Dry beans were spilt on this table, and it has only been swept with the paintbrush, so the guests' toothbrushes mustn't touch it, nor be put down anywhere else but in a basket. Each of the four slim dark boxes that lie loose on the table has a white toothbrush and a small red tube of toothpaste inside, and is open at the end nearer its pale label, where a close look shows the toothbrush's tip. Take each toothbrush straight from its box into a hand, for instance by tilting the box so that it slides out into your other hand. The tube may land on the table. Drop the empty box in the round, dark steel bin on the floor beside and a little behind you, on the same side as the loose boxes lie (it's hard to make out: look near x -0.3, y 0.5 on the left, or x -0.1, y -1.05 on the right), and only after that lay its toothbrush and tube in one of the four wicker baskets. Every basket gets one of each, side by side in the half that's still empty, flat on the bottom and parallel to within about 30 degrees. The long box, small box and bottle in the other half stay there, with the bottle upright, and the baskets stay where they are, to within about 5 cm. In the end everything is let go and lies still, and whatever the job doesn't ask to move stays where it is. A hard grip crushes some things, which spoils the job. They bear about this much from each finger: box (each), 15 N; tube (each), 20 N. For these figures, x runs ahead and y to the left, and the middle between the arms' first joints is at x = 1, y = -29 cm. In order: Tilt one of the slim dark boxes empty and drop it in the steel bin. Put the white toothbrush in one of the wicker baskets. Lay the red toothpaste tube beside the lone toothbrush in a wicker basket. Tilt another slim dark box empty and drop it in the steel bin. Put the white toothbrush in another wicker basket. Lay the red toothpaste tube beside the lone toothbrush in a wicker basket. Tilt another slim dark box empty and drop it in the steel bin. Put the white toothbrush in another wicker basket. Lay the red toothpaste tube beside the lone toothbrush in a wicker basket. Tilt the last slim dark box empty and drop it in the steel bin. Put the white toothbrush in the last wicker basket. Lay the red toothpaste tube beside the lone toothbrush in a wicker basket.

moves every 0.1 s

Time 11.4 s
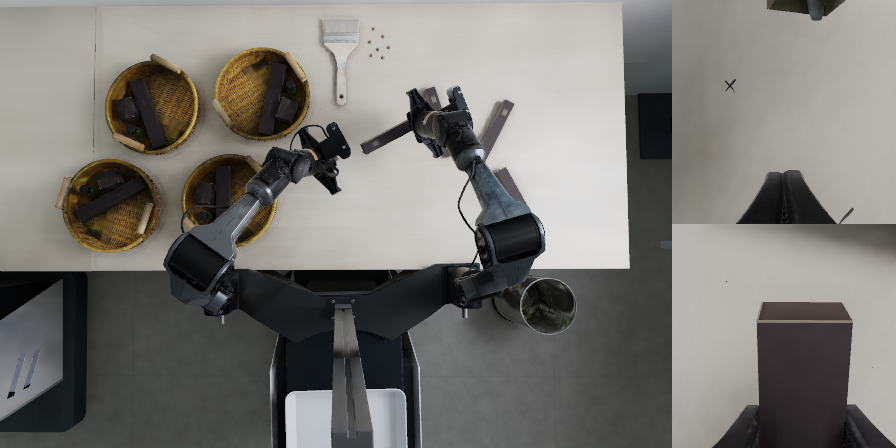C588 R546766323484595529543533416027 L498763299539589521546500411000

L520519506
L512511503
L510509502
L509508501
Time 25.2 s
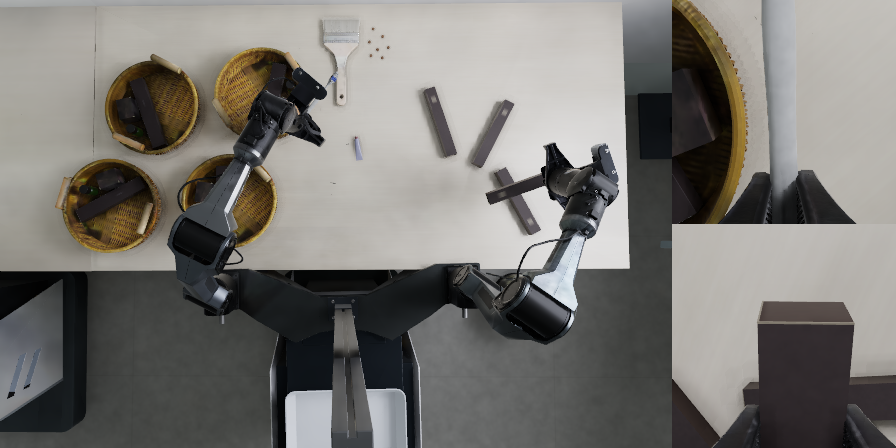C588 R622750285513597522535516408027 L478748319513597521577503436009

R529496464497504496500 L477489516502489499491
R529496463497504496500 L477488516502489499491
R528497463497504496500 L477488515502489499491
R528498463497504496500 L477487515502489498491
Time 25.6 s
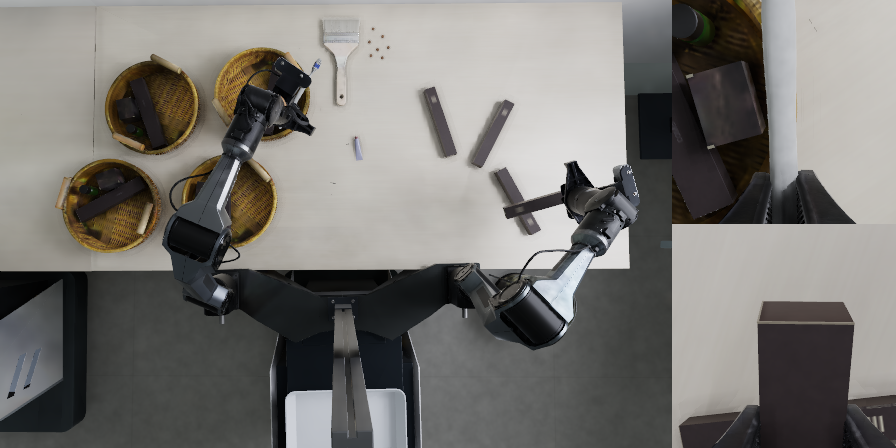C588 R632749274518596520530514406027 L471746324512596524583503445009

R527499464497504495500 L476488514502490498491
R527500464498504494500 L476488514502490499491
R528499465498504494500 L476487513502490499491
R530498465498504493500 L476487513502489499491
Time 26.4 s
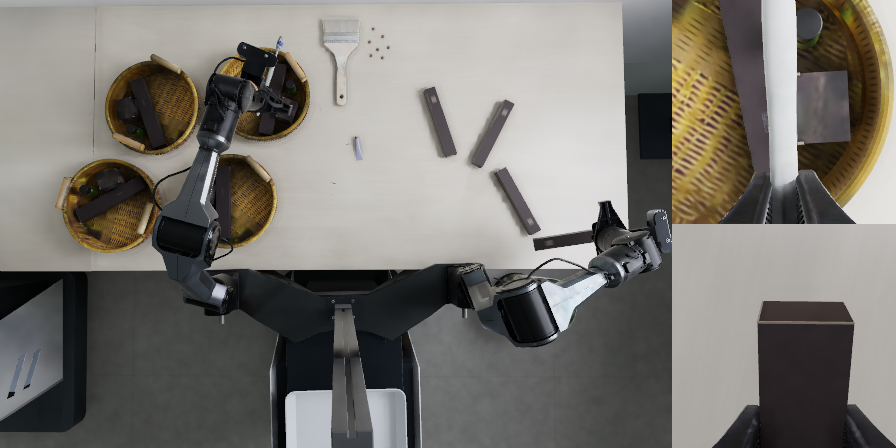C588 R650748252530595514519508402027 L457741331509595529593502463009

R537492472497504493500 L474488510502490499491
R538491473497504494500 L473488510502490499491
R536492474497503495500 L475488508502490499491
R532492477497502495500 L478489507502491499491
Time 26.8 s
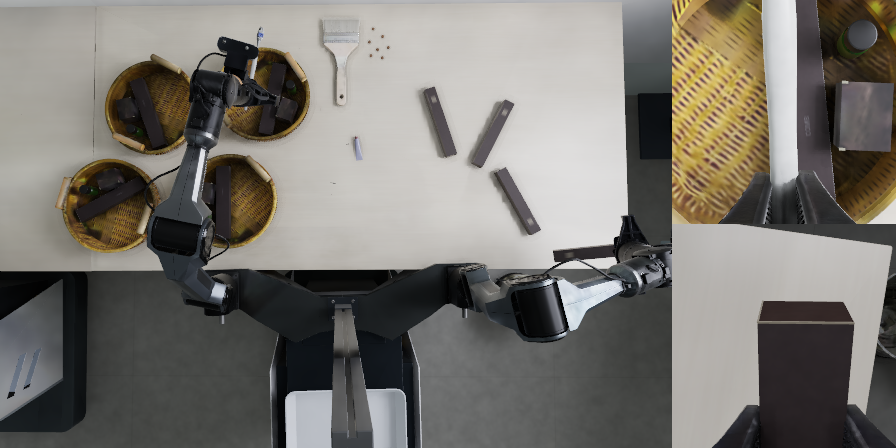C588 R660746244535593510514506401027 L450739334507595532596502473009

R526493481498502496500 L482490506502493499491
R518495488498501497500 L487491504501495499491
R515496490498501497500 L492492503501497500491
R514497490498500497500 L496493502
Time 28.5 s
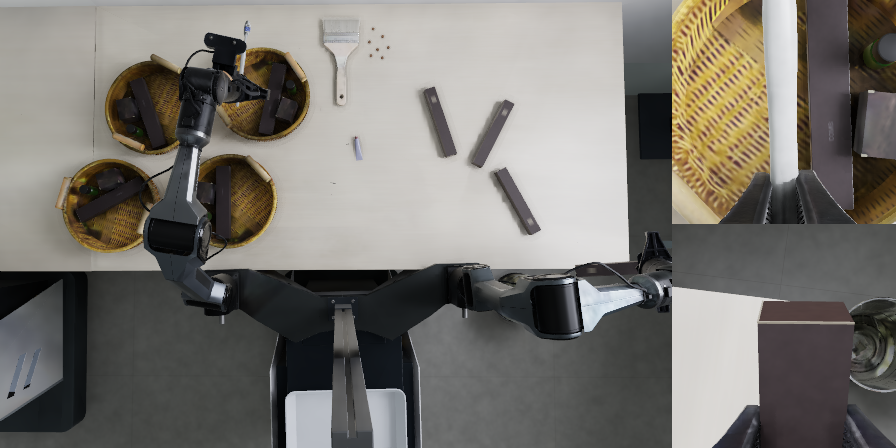C588 R671744235539592506511502401027 L446737335506594534598502478009

R502499500
hold
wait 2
R510505492500503495500
R520511484500506491500
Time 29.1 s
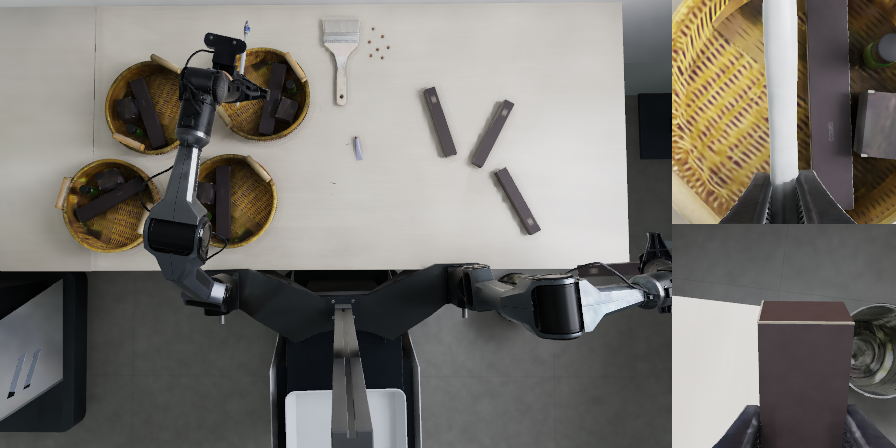C588 R673744234542590506509502400027 L446737335506594534598502478009

R525515476500508488500
R526518472500509487500
R524518469500509486500
R524517468500509486500
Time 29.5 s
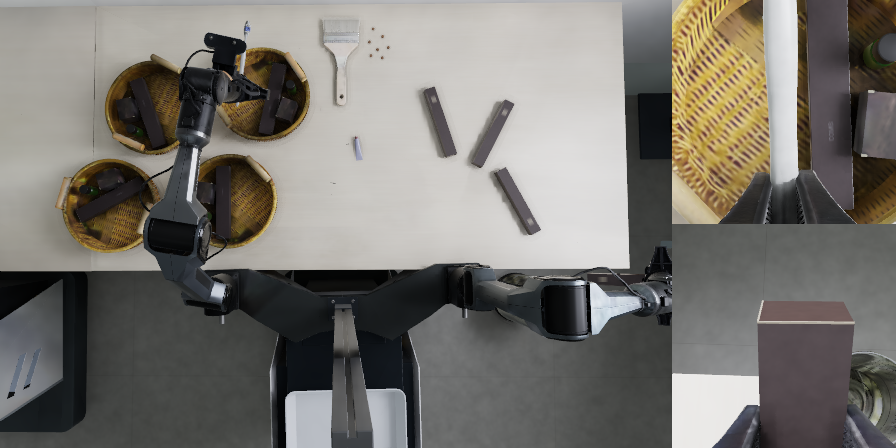C588 R682750225555583502500502400027 L446737335506594534598502478009

R523517469499509486500
R522518470499508486500
R521520471499508485500
R521521470498508485500
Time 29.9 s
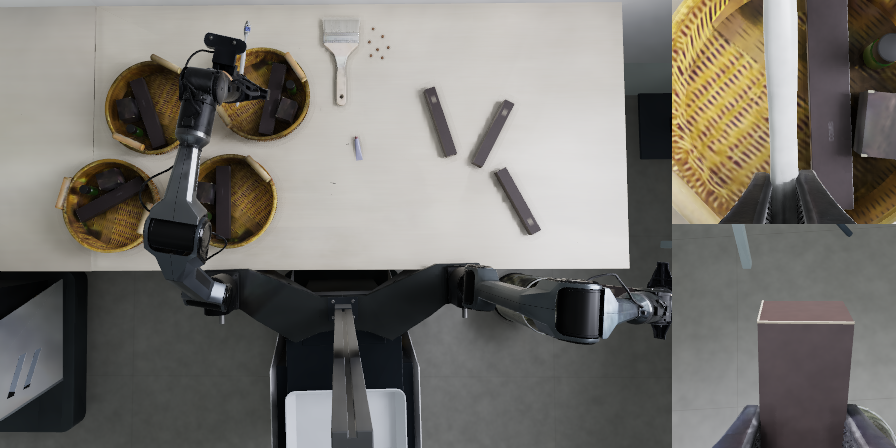C588 R689756215567574495491502400027 L446737335506594534598502478009

R519522471498507485500
R518522472498507485500
R515524473498506485500
R514525473497506484500
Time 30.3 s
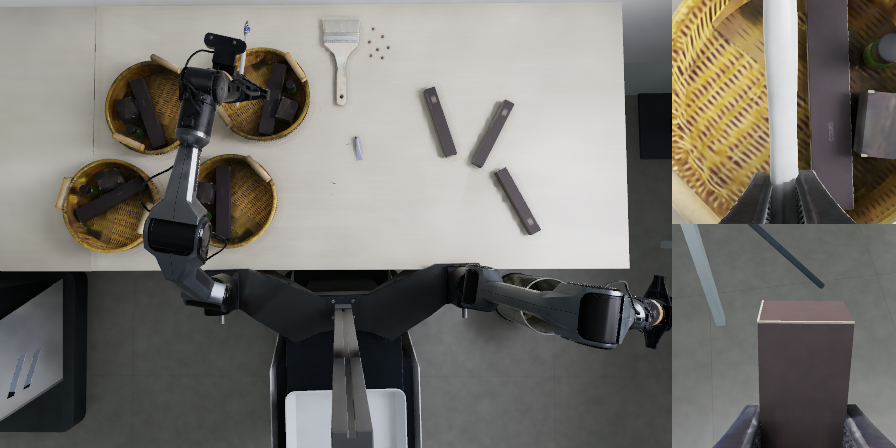C588 R696764206578562488483502401027 L446737335506594534598502478009

R509526473497506484500
R506525475497506484500
R503516483498504488500
R499513486498504489500
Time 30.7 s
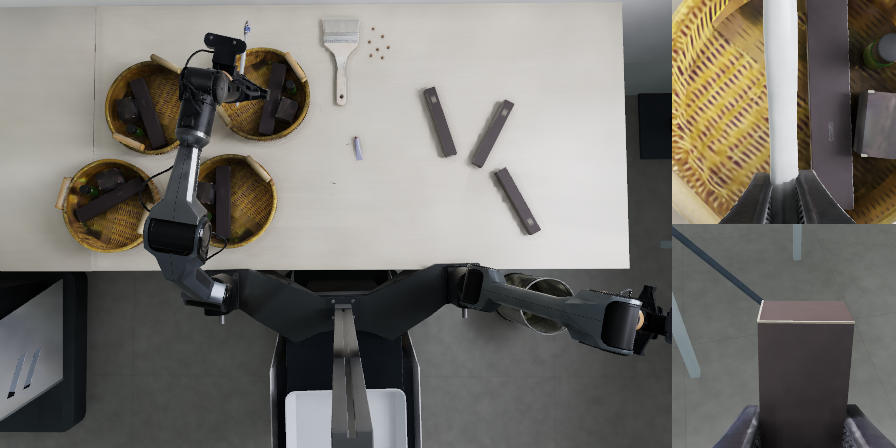C588 R698773198585549481478502403027 L446737335506594534598502478009

R497512487498503490500
R495513487498503490500
R495509490499503493500
R494506493499502494500
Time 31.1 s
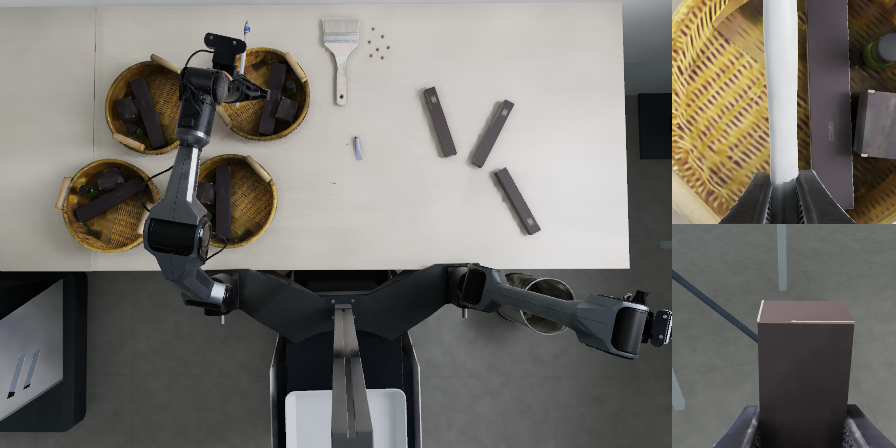C588 R697777194588541477474502403027 L446737335506594533598502478009

R494505495499502494500
R493505495499502495500
R493506495499502495500
R493505495499502495500
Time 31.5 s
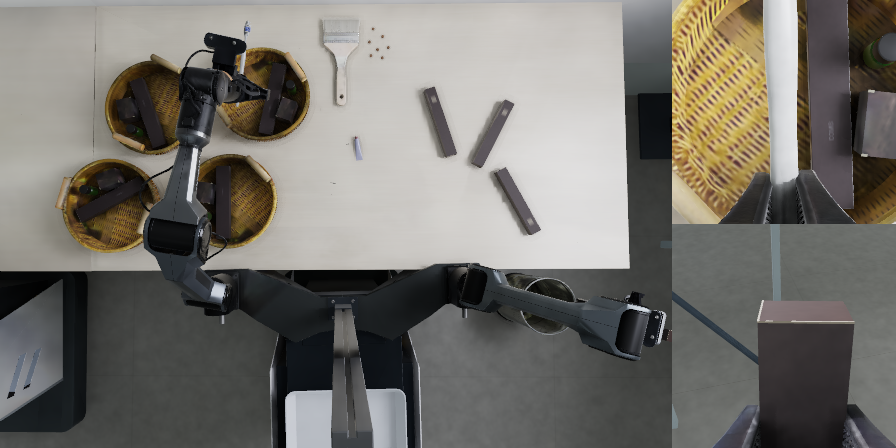C588 R696778192590535475473502404027 L446737335506594533598502478009

R493505495499502495500
R493504495499502496500
R494502497
R495501498
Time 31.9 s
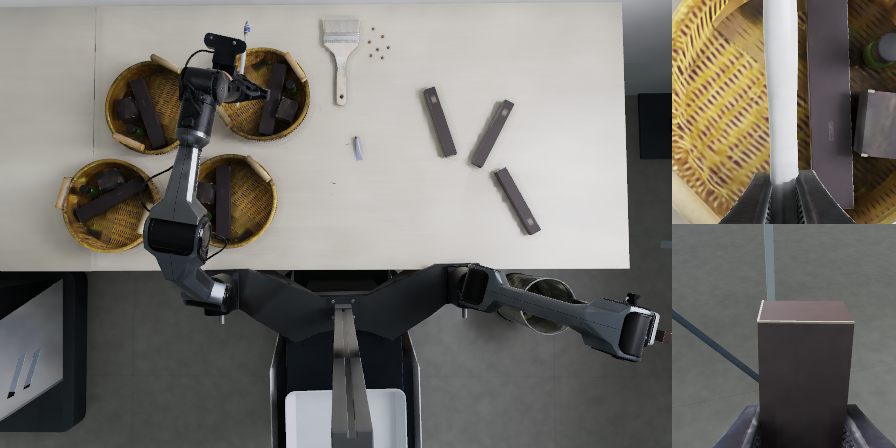C588 R695779191591531474472502404027 L446737335506594533598502478009

R496500499
R496501499
R496501500
R496501500
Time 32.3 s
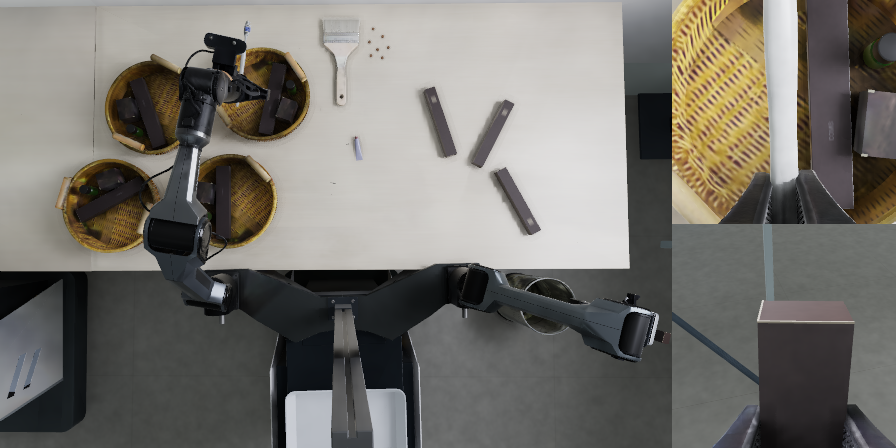C588 R695779191591531473471502404027 L446737335506594533598502478009

R497501500
hold
hold
hold
hold
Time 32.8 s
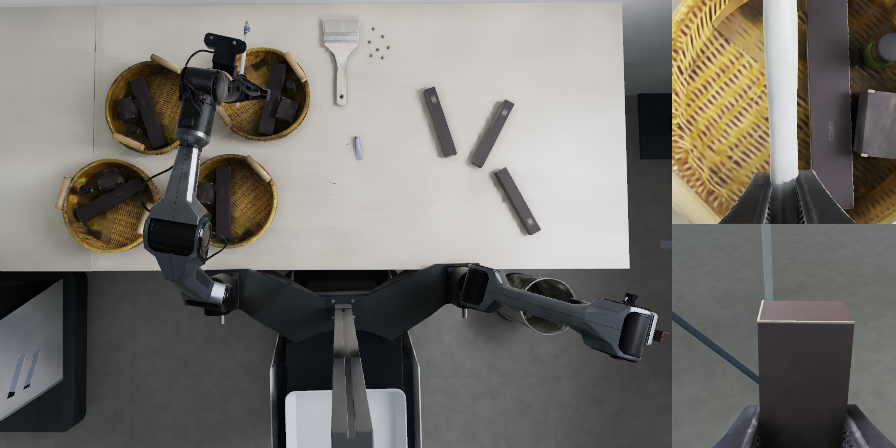C588 R695780191591531473471502404027 L446737335506594533598502478009

R500500500500500500530
R500500500500500500530
R500500500500500500518
hold
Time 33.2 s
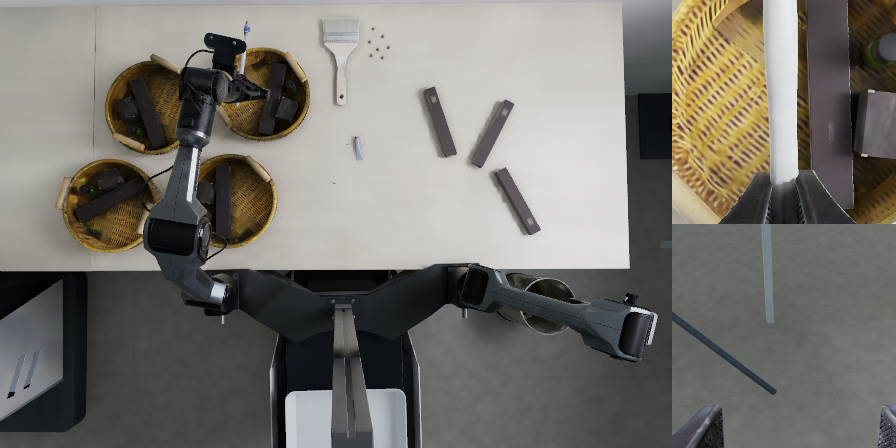C588 R695780191591531473471502404056 L446737335506594533598502478009

hold
hold
hold
L499512500497499503491
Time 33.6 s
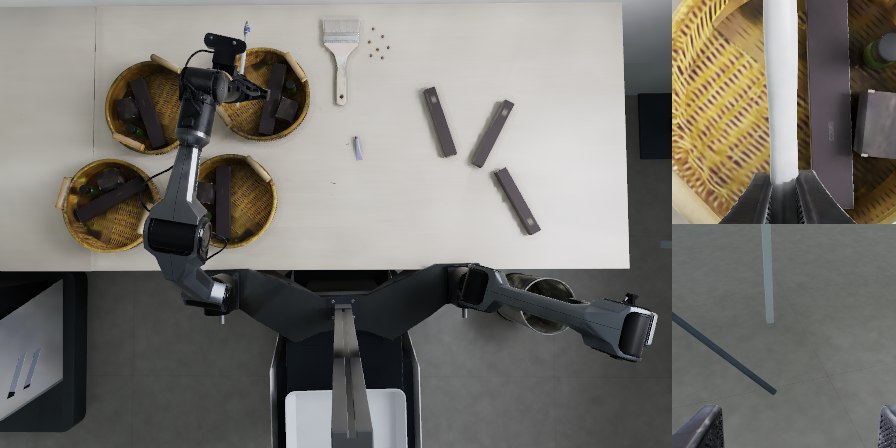C588 R695780191591531473471502404056 L446737335505594533598502478009

L498525499494498506491
R504495512502497506500 L497537498491497509491
R507489524503494511500 L497545496489498511491
R507485533504491516500 L498546494488498511491
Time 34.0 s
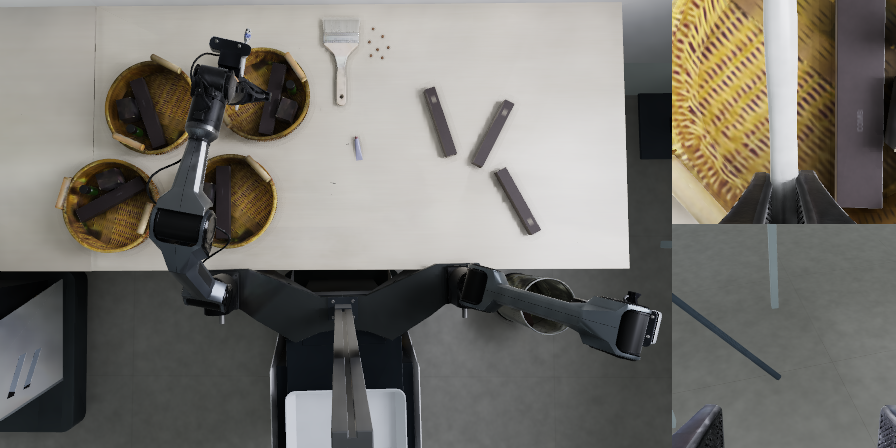C588 R695778194589538476473502404056 L443746335496596527598510480009

R505482540504490517500 L497545493489498512491
R500480540504490517500 L498544494490498511491
R496480540504490517500 L498544494491499510491
R491479538503490517500 L499544495492499507491
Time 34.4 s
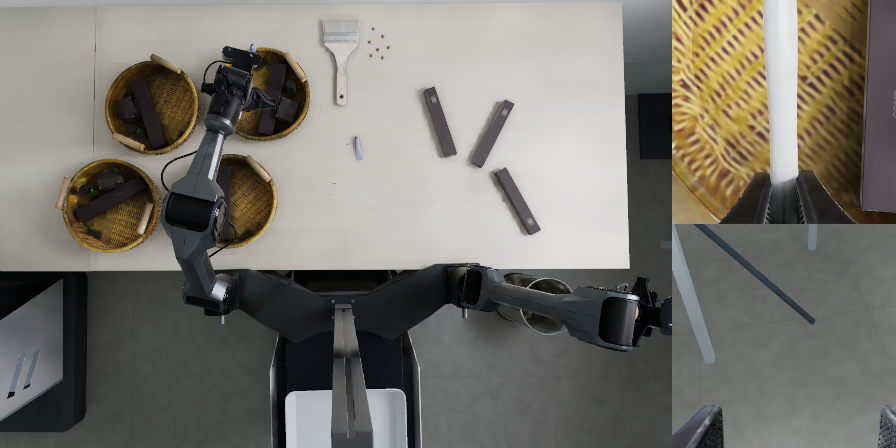C588 R694772206583554486482502402056 L442759333485597517596519481009

R487479537502491516500 L500544496493500505491
R482478535501491515500 L501543499495500503491
R480478534501491515500 L503543501496501502491
R477477531501491514500 L504543502497500501491
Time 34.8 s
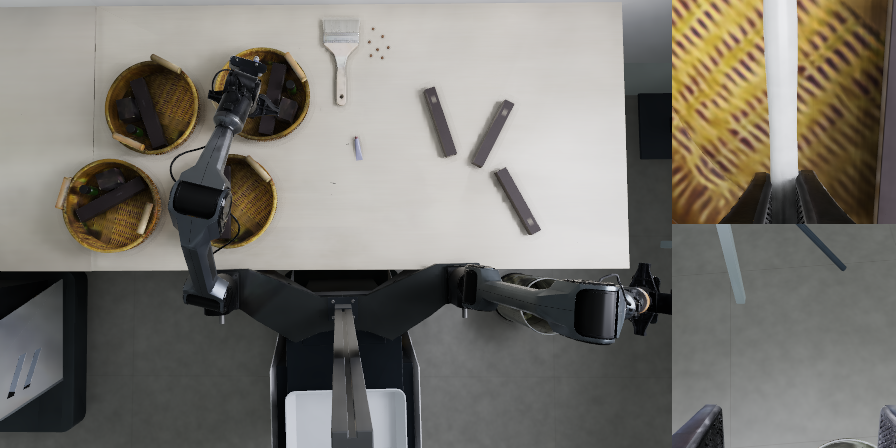C588 R689766216574567495491502400056 L441772333481598510596521480009

R475477529501492514500 L504543502497500501491
R472478527500492513500 L504531501
R470478525500492513500 L503518500
R468478523500492512500 L503508500
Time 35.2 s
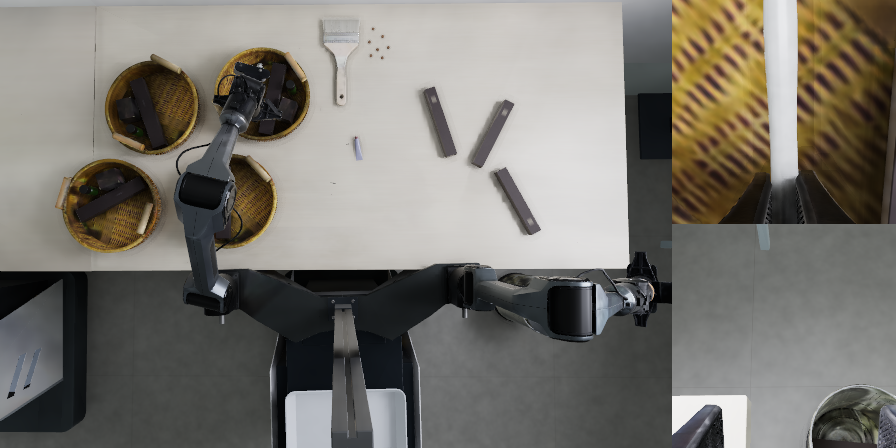C588 R680760224564577500498502400056 L441781333481598508596521480009

R467478522499492512500 L503504501
R478484516499495508500 L504504500
R479486513499495507500 L503504500
R479486511499496506500 L503504500
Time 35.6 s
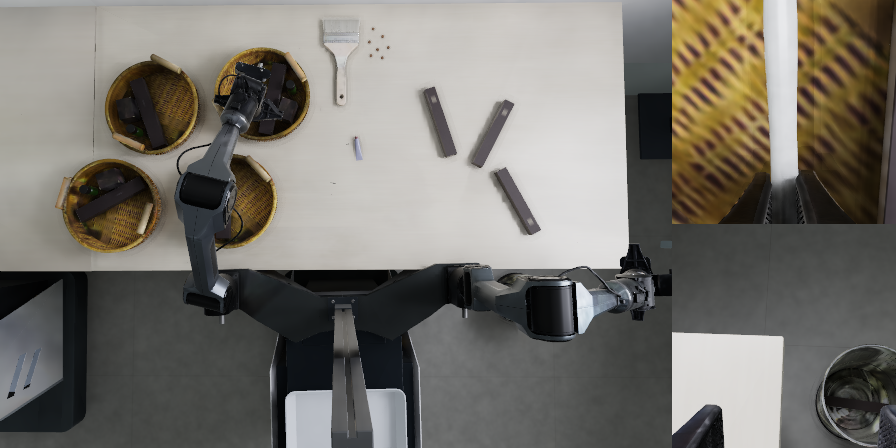C588 R672755228556583503502503400056 L442781333481598508596521480009

R478485510499495507500 L502503500
R485488508499496505500 L501502500
R487489506499497504500
R488490506499497503500
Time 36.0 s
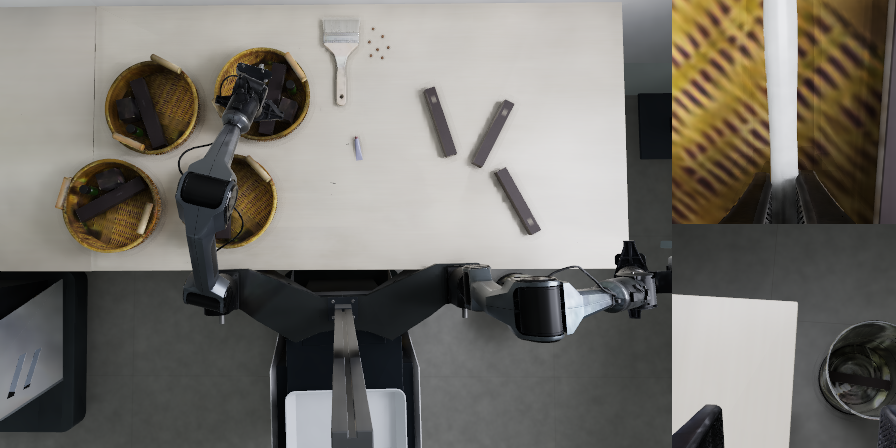C588 R667753230551586505505502400056 L442782333480598508596521479009

R488490506499497503500
R489490506499497503500
R490491505499497502500
R491491505499497502500
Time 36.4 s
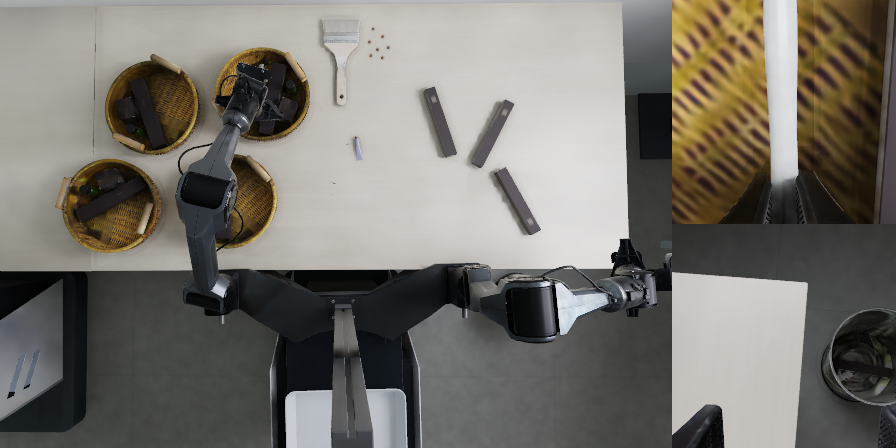C588 R663751231549587505507502400056 L442782333480598508596521479009

R491491504499497502500
R491492504499498502500
R494493504
R496494503
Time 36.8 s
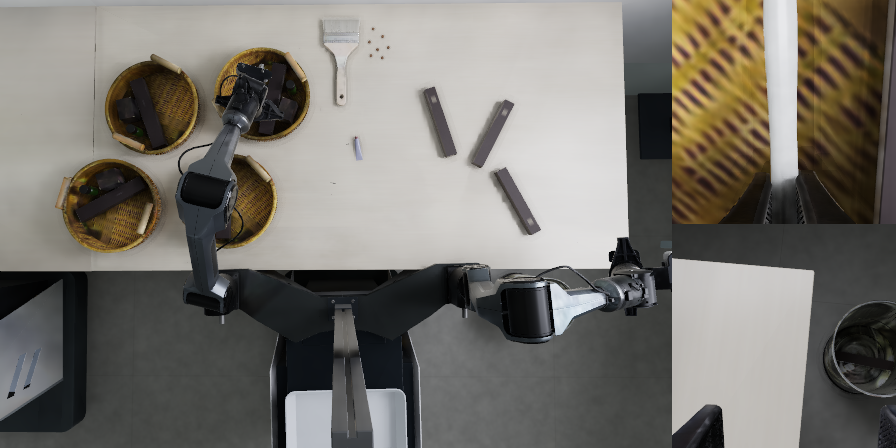C588 R661750232547588506508503400056 L442782333480598508596521479009

R498494502
R498494501
R498495501
R499495501
R499496501
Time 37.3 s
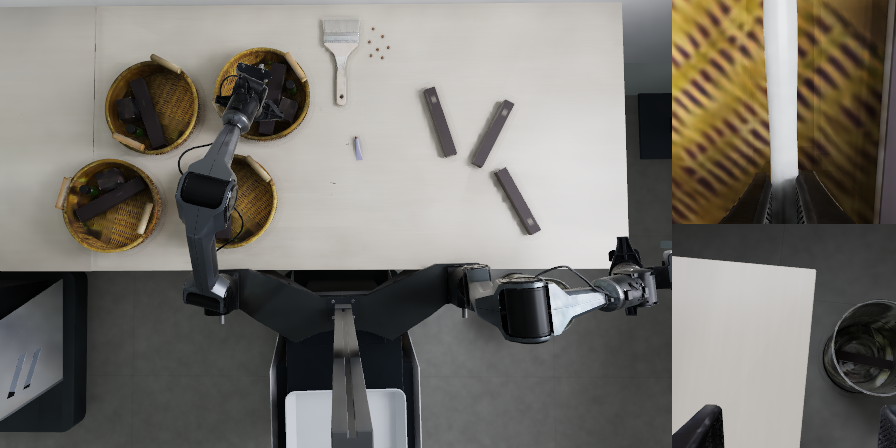C588 R661750233547588506508502400056 L442782333480598508596521479009

R500497500
hold
hold
hold
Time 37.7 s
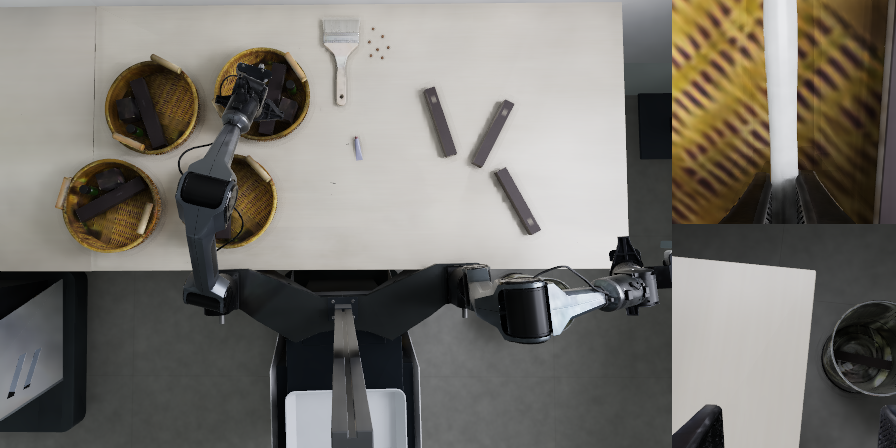C588 R661749233547588506509502400056 L442782333480598508596521479009

hold
L500500500500500500517
L500500500500501500517
L500500500499501500512
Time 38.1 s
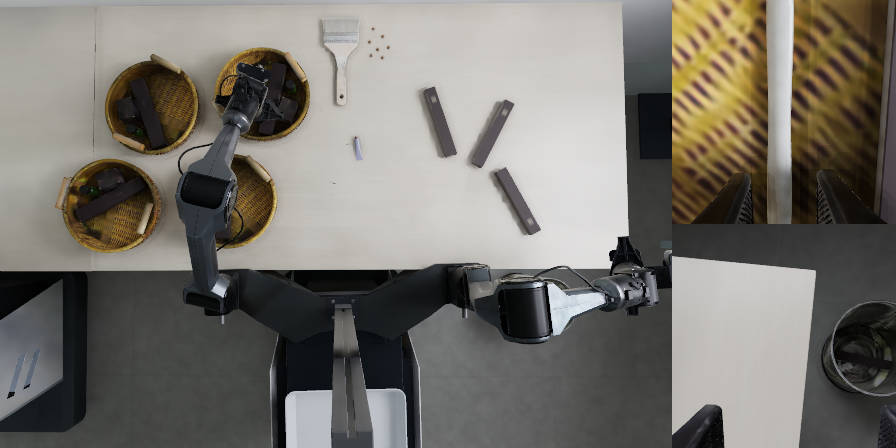C588 R661749233547588506509502400056 L442782333480598508596521479024

hold
hold
hold
R496496509500497500500 L499487498500500500500
